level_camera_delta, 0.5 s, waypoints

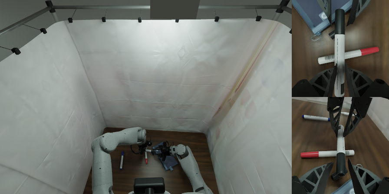R 44 1185 492, -83 52 20, 13 -17 98, 32. L -33 1182 504, 14 99 -2, -12 0 -99, 16. Camera 1250, -1 72 69, 100 2 0

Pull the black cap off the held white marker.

R498502501500500500468 L500500499500500500484
